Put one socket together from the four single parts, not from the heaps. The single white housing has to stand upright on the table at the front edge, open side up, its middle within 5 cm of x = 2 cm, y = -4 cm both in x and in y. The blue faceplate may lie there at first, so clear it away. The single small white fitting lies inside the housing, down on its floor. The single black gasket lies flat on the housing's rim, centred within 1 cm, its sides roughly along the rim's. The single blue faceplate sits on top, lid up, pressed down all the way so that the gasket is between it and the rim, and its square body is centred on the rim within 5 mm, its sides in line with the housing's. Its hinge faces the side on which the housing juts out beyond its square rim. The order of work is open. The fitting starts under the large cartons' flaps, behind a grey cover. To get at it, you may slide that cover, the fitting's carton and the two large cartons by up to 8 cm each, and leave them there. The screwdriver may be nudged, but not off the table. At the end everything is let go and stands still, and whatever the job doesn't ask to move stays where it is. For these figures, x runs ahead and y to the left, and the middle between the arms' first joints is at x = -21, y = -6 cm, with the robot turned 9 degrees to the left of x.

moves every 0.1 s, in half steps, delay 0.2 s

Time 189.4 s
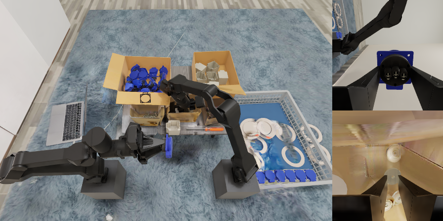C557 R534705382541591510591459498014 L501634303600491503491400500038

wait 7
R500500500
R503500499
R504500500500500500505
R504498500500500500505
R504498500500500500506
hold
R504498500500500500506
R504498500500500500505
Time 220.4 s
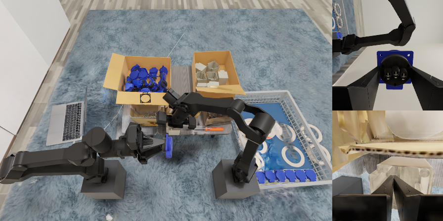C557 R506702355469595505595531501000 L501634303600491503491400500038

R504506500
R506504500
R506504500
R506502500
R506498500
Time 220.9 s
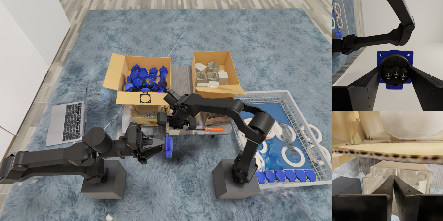C557 R507703355469595505595531501000 L501634303600491503491400500038

R509500499
R506498500
hold
hold
hold
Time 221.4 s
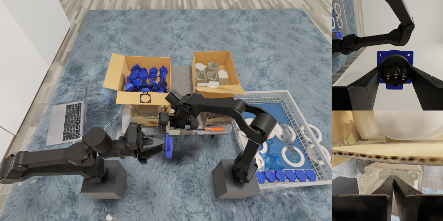C557 R508703355469595505595531501000 L501634303600491503491400500038

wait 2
R503486499
R504468500
R507460498
R506458500
R508458496503494491514
R509458493508488484508
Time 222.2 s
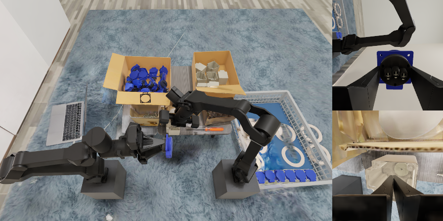C557 R509696355469595505595531501000 L501634303600491503491400500038

R510456491512482479513
R510456489513482477500
R507472494509488486506
R503492499504496495500
hold
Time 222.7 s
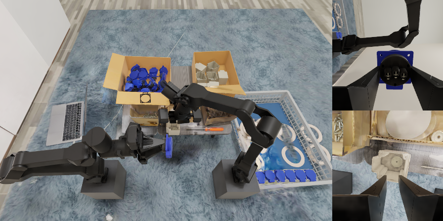C557 R512686353483598510598515515014 L501634303600491503491400500038

hold
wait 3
R506488496509488499509
R512476490520474497509
R516470487525468494514
R516470487527468495508
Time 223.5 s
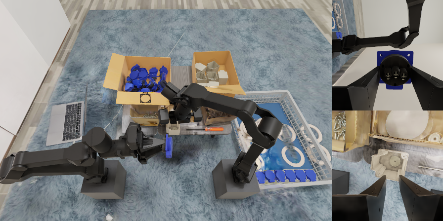C557 R513683352483597516595513527025 L501634303600491503491400500038

R516470487527468495514
R516470485527468495508
R517470483524468498514
R519472483523470502508
R520474482520470509512
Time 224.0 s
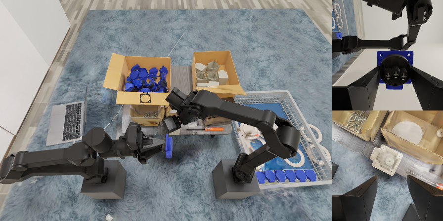C557 R517676349478593531584502554046 L501634303600491503491400500038

R520474482520468516507
R519474477518466520512
R520476475517466519508
R517476476517468519512
R515478476517468519508
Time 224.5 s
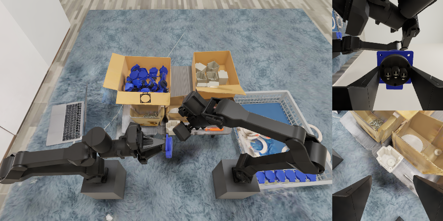C557 R521670345458584535568502574063 L501634303600491503491400500038

R513476475517468519510
R510472472518470521506
R501466462516474525500
R492462452514478531500
R486458450513480535500
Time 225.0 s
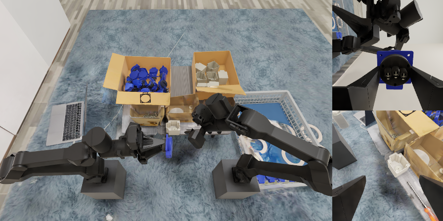C557 R524663338435569532546501589075 L501634303600491503491400500038

R481460453513480535500
R481462453511480534500
R481462453509480533500
R481462453508478535500
R481460453507478534500
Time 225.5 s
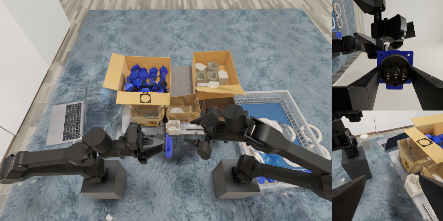C557 R519653326413543525529503596075 L501634303600491503491400500038

R482460451507478534500
R484460451507478534500
R483462453507478534500
R483462453505478534500
R484462451504478536500
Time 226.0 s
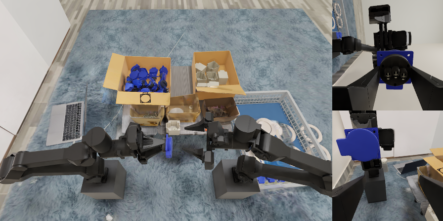C557 R513643315401514509509503600075 L501634303600491503491400500038

R483462449504478536500
R490476471501488520500
R497492490500496506500
hold
hold
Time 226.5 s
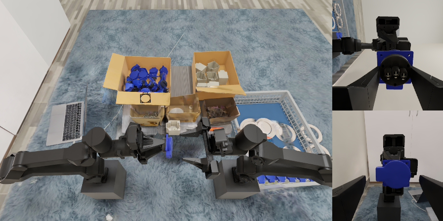C557 R510635305400491495495501600075 L501634303600491503491400500038

hold
hold
R492500499
R485502499501502498500
R484502498
R487500501
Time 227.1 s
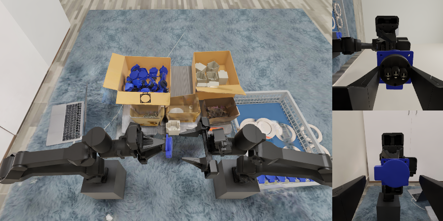C557 R509636305400492496496501600075 L501634303600491503491400500038

R487500501
R489500500501502498500
R492500499
R493498502
R491500501
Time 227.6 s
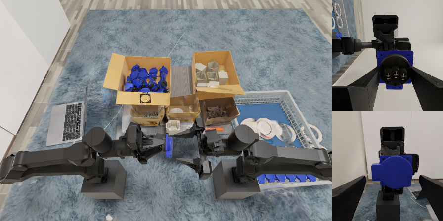C557 R506637305400494497497501600075 L501634303600491503491400500038

R491500501
R490500498502502501500
R490500498
R491500501
R492500504
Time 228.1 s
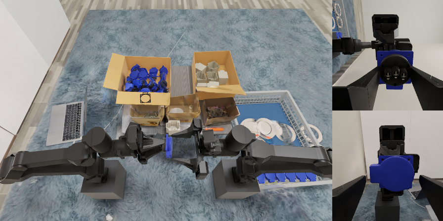C557 R503637305400494498498501600075 L501634303600491503491400500038

R491500501501502498500
R490500498
R492500499
R495502502
hold
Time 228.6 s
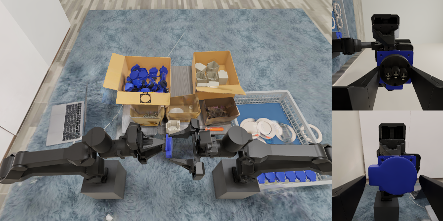C557 R501638306400495499499501600075 L501634303600491503491400500038

hold
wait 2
R496492499501506503500
R495488496500510506500
R497492497499508504492
R499500502499502502492
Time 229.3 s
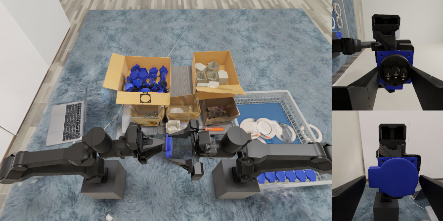C557 R500636305400493502502500600075 L501634303600491503491400500038

R499502502500500500485
R499504502501500498485
R499502497498500499485
R500500500500500500485
R500502500500500500485
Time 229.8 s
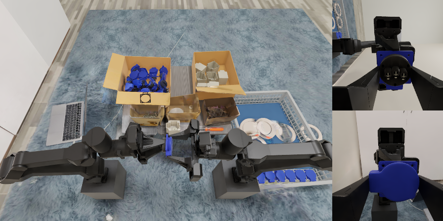C557 R500636305400492503503500600059 L501634304600491503491400500038

R499502502500500500492
R500502500501500498492
R500500500500500500492
hold
hold
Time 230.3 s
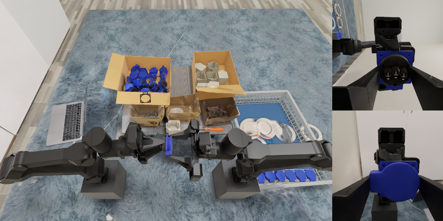C557 R500636305400492502502500600059 L501635304600491503491400500038

hold
hold
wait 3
L500500500500500500524
L500500500500500500524
L500500500500500500517
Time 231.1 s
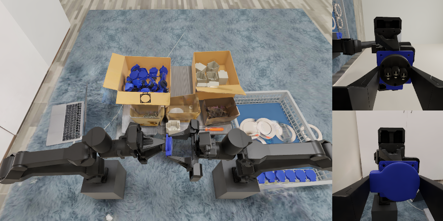C557 R500636305400492503503500600059 L501634304600491503491400500045

hold
hold
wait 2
R511500500 L489502500
R519500501 L476506502
R523498500 L470506500
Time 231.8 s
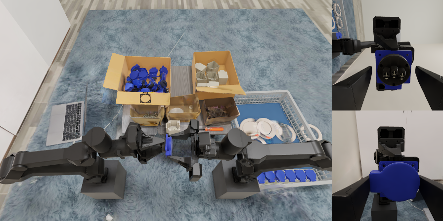C557 R501636305400493503503500600059 L500634304600491503491400500062

R525498501 L470504500
R526496499 L470506500
R523498500 L473506503
R523502506500504494490 L481506506504498506500
R522506515500508489490 L488506509509494512500
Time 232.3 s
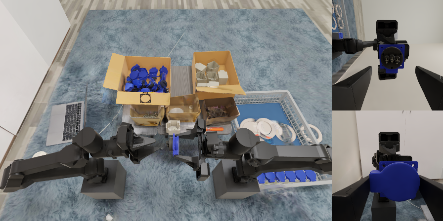C557 R507636306400493503503500600059 L492635304600491503491400500062

R524506517500508487490 L492506510510494512500
R523506519500508487490 L491504512510492512500
R516502514501506492490 L493504508507494509500
R513504516501506492490 L495504507507496509500
R515510518500508489490 L498504512509494512500
